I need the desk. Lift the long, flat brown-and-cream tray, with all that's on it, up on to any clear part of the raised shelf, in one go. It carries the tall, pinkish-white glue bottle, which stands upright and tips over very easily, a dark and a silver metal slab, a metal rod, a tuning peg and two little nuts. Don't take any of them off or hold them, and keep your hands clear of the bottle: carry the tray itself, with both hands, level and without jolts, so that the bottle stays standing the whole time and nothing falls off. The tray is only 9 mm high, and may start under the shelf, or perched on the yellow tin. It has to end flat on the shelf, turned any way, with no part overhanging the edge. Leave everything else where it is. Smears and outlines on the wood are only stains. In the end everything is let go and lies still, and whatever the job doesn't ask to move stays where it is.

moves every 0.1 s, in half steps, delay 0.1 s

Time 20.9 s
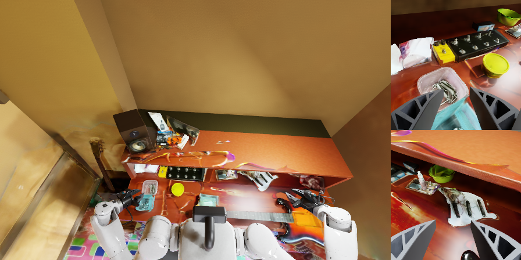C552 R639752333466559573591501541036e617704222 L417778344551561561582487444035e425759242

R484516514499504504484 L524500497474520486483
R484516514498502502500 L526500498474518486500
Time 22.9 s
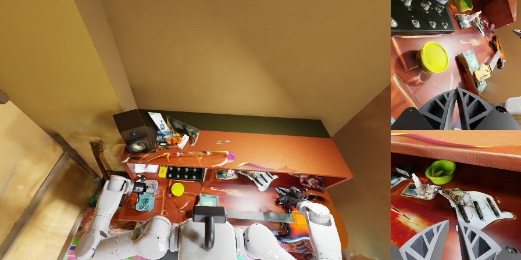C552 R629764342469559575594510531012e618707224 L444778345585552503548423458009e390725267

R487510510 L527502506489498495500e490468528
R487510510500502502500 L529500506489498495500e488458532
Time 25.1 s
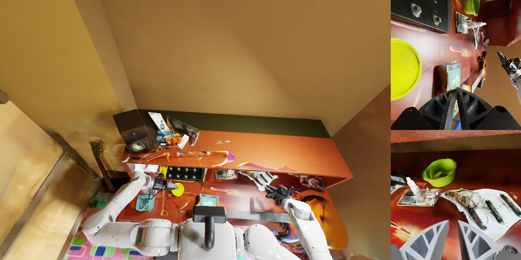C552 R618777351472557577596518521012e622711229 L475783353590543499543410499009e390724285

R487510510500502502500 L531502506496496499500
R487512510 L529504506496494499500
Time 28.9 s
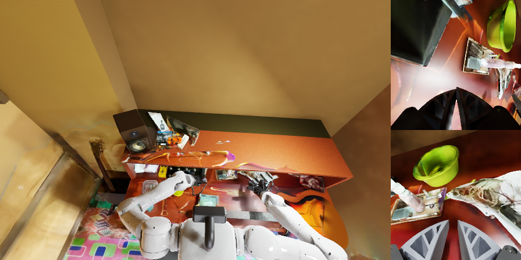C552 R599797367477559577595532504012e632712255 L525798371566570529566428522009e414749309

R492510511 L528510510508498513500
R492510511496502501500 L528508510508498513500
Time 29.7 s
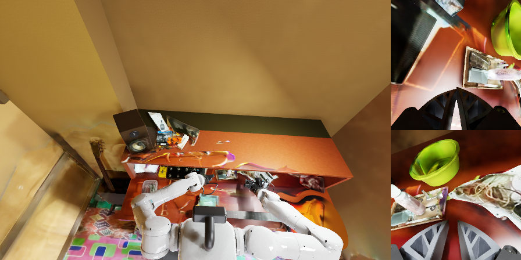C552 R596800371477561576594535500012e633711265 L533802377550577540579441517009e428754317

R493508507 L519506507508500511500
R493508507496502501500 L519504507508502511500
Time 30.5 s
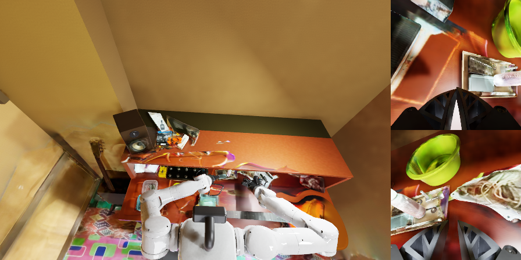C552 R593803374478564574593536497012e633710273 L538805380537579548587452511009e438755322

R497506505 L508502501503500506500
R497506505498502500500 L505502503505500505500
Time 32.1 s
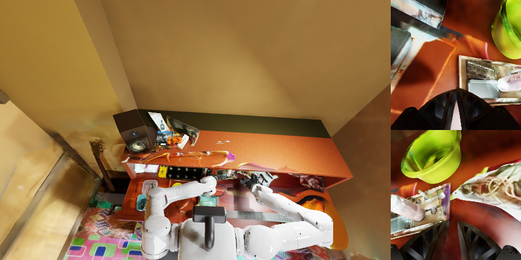C552 R590806377478567571593537494012e632708281 L541807382528579555592462507009e445754325

hold
R495504511 L505504509500500502500
R490510518 L508508517
R492508513 L508504511
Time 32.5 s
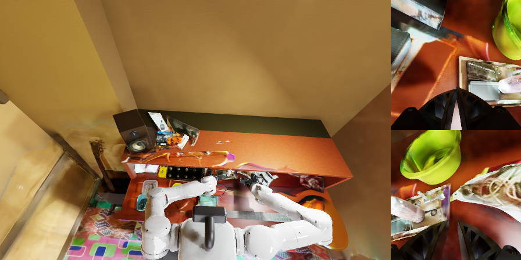C552 R589807379478567571593537493012e632708283 L541808384527579555593463507009e446754326

R492508511498500500500 L505504509
R492508515 L506506513498502502500
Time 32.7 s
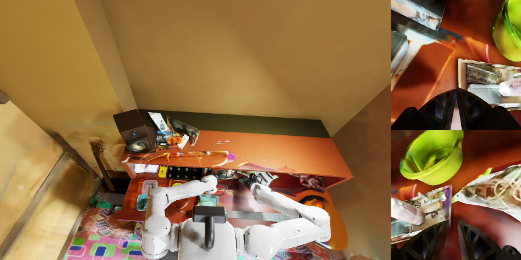C552 R589807380478567571593537493012e632708285 L541808385527579555593463507009e447754326

R492506515 L506506513
R494508513 L508502513
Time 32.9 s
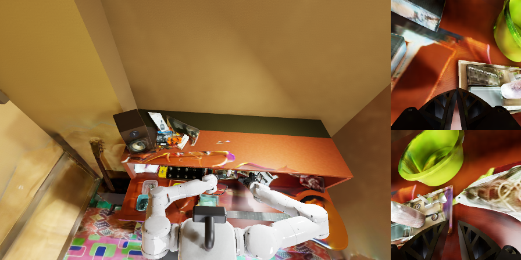C552 R588808382478567571592537493012e631708288 L542809387526579555593465506009e448754326

R493508511 L508506511
R493508511 L506506511500500502500
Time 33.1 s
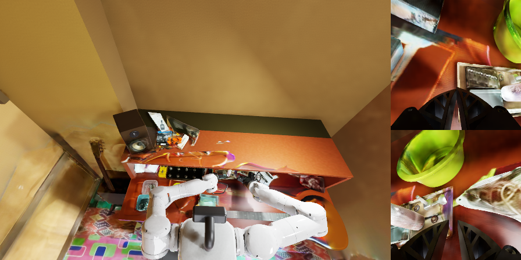C552 R587809383478567571592537493012e630709290 L542810388526579555593465506009e449753327

R495508509 L505504509
R495508507 L507504507
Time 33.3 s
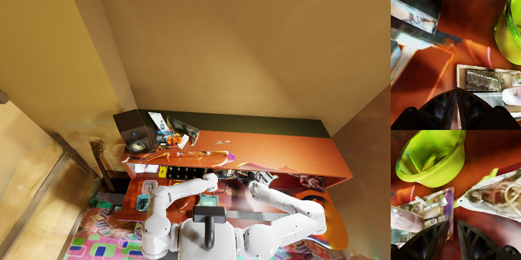C552 R587810384478567571593537493012e630709291 L543810389525580555594465507009e450753327

R495508507 L505508505
R495508507 L505508503
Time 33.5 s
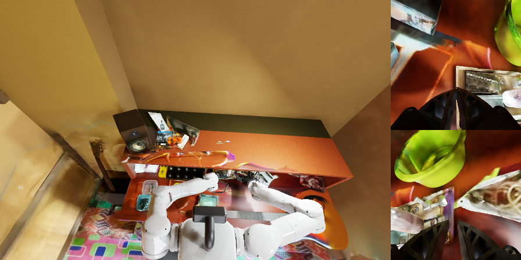C552 R587811385478567571593537493012e629709293 L543811390525580555594466507009e451753327

R497506505 L505508503
R496506503 L505506503
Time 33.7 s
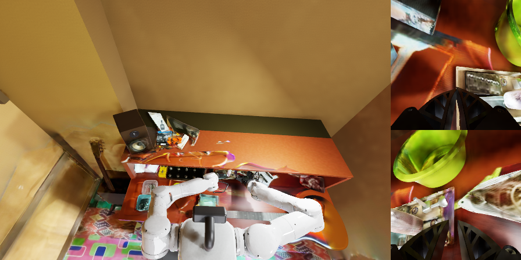C552 R586811385478567571593537493012e629709294 L544812390525580555594466507009e452753327

R497506505 L502506502
R497504505 L502504502
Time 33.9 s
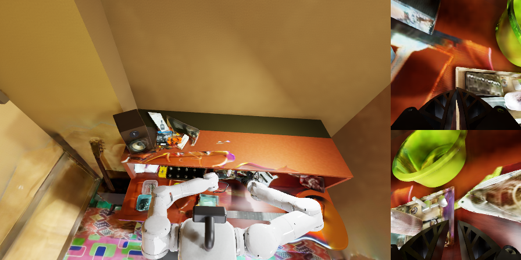C552 R586812385478567571593537493012e629710294 L544812391525580555594466507009e452753327

R498504502 L504506501
R498506502 L504508501
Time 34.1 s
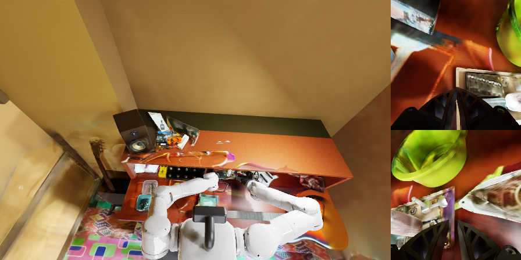C552 R586812386478567571593537493012e628710295 L544812391525580555594466507009e452753327

R496508503 L504508501
R497506505 L504508501
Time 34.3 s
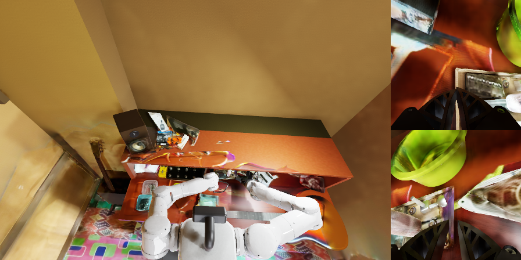C552 R586813386478567571593537493012e628710296 L544813391525580555594466507009e453753327

R496506503 L504508499
R496506503 L504508499
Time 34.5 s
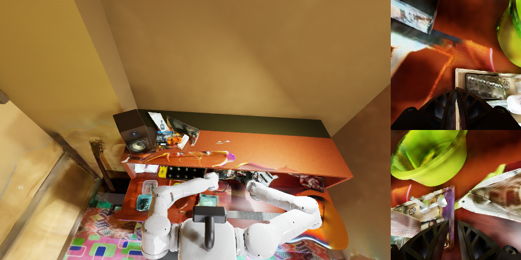C552 R585814386478567571593537493012e628710296 L544814392525579555594466507009e453753327

R496508503 L504508499
R499506504 L504508499
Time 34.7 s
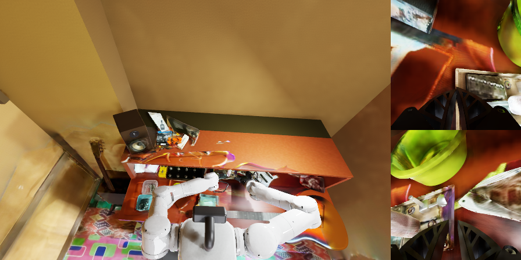C552 R585815387478567571593537493012e627711297 L545814392525579555594466507009e454754327

R498502502498500500488 L502506500500500500491
R500502500498500500489 L502502498500500500491
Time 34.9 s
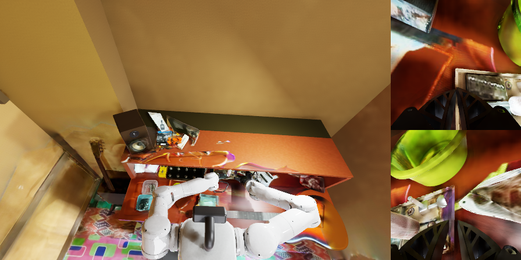C552 R585815387478568570592538493005e627711298 L545815392525579555594465506005e454754327

hold
hold
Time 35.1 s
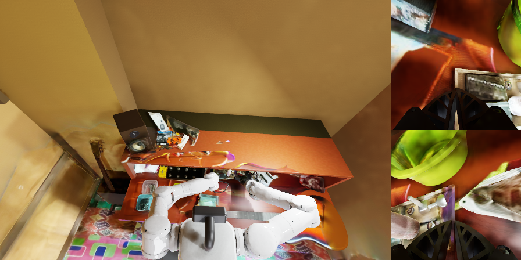C552 R585815387478568570592538493005e627711298 L545815392525579555594465507005e454754327

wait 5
R499498492 L499498492
R496494486 L496496486
R495490479 L497492480
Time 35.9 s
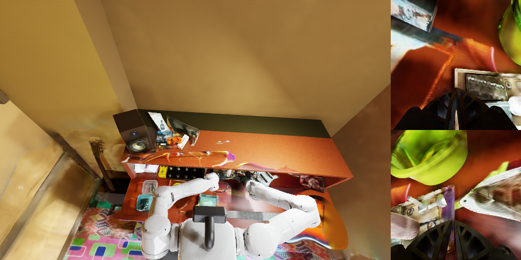C552 R584815386478568570592537493005e627711297 L544815391525580555594466507005e453754327

R497486476 L497488478
R497484476 L497484478
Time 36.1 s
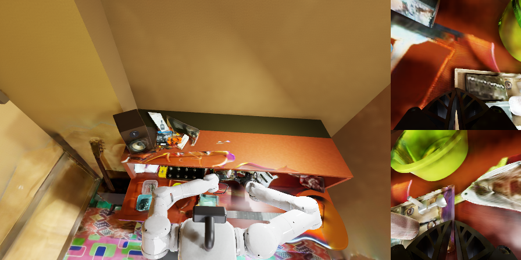C552 R584814384478569570593537492005e628710295 L544814389525580555594466507005e452754327

R497484476 L497484480
R499482476 L499484480
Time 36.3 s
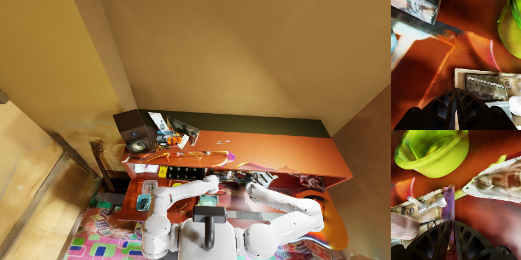C552 R584813380478569570593537493005e629710292 L544813385525580555594466507005e451755326

R499482476 L499482480
R498478474 L499478478
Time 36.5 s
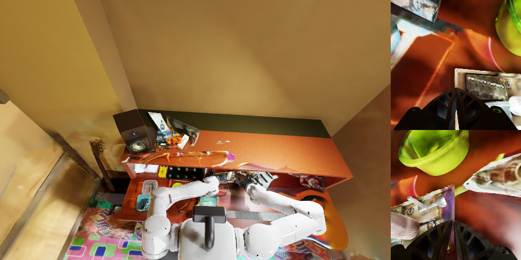C552 R583811378478569570593537492005e630709289 L543811383525580555594466507005e450755326

R500474472 L500474474
R505462463 L505464465
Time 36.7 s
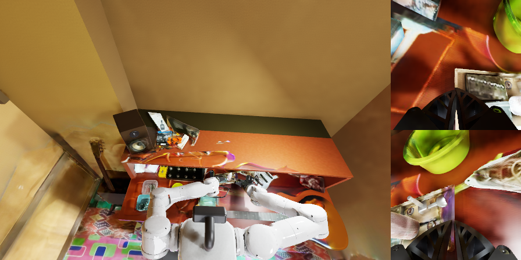C552 R583809375478569569593537493005e632709284 L543809380525580555594466507005e449755325

R510454454 L510456458
R516446453 L516446457
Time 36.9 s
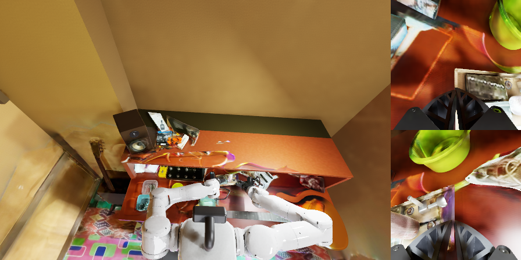C552 R584805370478569569593537493005e633709275 L544805375525580554594466507005e449755325

R520442455 L521442461502502498496
R525436460504506501497 L528436468502504498496
